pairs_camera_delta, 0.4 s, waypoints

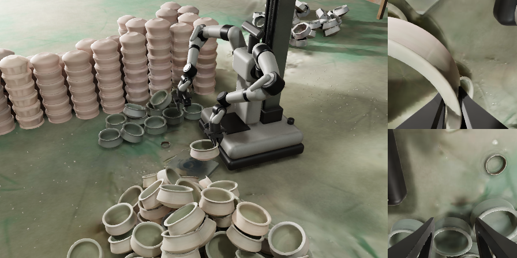R -70 -121 2119, -1 83 56, -94 19 -28, 44. L 115 90 1797, 8 94 33, 94 -18 28, 13. Camera 1334, 0 -83 -56

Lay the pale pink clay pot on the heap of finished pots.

R: grip=+1 | L: position x=+50 y=+47 z=-125 rotation rx=-3.8 ry=+1.1 rz=-1.4 grip=-13
